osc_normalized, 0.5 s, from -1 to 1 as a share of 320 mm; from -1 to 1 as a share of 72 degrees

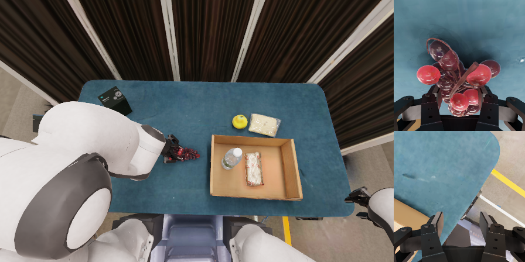R 156 -561 206, 0 0 -100, -83 -55 0, 46. L 365 78 24, -4 -55 -83, 100 -7 0, 42. Camera 162 -10 865, 36 1 -93, 4 -100 1

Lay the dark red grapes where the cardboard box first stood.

[0.000, 0.000, 0.000, 0.000, 0.000, 0.000, -0.08, 0.000, 0.000, 0.001, 0.000, 0.000, 0.000, 0.26]
